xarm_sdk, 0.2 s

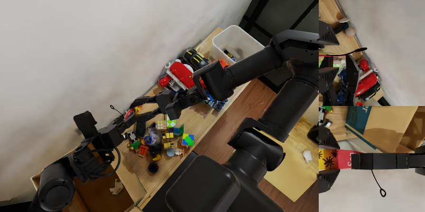R 410 -85 261, 57 67 -47, 78 -27 56, 41. L 403 -45 298, 26 -68 -68, -58 -67 45, 44. Camera 168 32 966, 25 -27 -93, -74 -67 0
right.set_servo_cartesian([410.4, -85.3, 261.4, 129.7, -43.0, 110.2])
right.set_gripper_position(323)
left.set_servo_cartesian([403.2, -44.7, 298.5, 146.3, -35.1, -19.7])
left.set_gripper_position(350)

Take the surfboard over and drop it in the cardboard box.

right.set_servo_cartesian([410.4, -85.3, 261.4, 129.6, -43.0, 110.1])
right.set_gripper_position(160)
left.set_servo_cartesian([402.5, -48.1, 293.2, 146.1, -34.7, -19.9])
left.set_gripper_position(353)
